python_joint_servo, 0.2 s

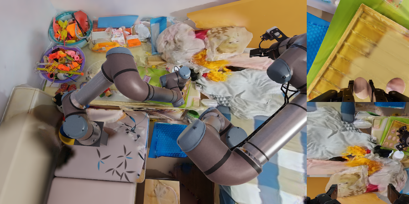R joints 46 -126 111 -94 -70 -42, 376 -474 598, 46 4 -89, -3 100 3, 88. L joints 23 -39 89 -140 -90 6, 392 -153 62, 1 0 -100, 95 30 1, 28. Camera -154 8 1295, 34 2 -94, 7 -100 1
right.servo_j([0.796, -2.191, 1.940, -1.634, -1.223, -0.734])
right.gripper.move(0.088)
left.servo_j([0.406, -0.684, 1.556, -2.440, -1.565, 0.107])
left.gripper.move(0.028)

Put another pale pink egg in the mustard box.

left.servo_j([0.405, -0.682, 1.559, -2.442, -1.566, 0.107])
left.gripper.move(0.000)
